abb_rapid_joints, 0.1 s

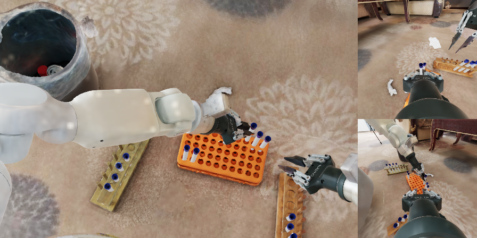R joints -50 48 1 84 8 -14 -49, 451 -158 207, 28 65 -71, 92 -39 0, 24. L joints 9 -70 66 -58 -53 9 11, 537 -67 126, 32 -62 -72, -89 -46 -1, 11. Camera 87 -15 1212, 36 12 -92, 31 -95 0
T_ROB_R: MoveAbsJ [-50.4,48.2,1.5,84.0,8.0,-13.7,-49.5], vmax, fine, tool0;
T_ROB_R: g_MoveTo 23.9;
T_ROB_L: MoveAbsJ [9.5,-69.7,65.9,-57.7,-52.9,8.7,10.7], vmax, fine, tool0;
T_ROB_L: g_MoveTo 11.5;

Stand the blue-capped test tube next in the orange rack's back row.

T_ROB_R: g_MoveTo 25.0;
T_ROB_L: MoveAbsJ [10.1,-70.6,66.1,-55.8,-52.5,7.3,10.9], vmax, fine, tool0;
T_ROB_L: g_MoveTo 0.0;
